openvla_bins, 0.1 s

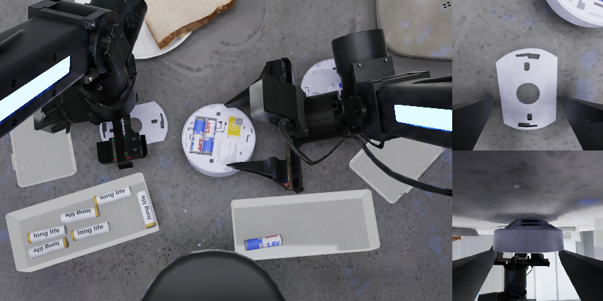R 12 -21 712, -91 16 39, 3 95 -32, 82. L -136 -37 754, 1 31 95, 17 94 -30, 74. Camera 719, 0 -30 -95

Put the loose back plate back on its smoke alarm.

128 128 128 127 128 129 251 128 128 128 128 128 128 227
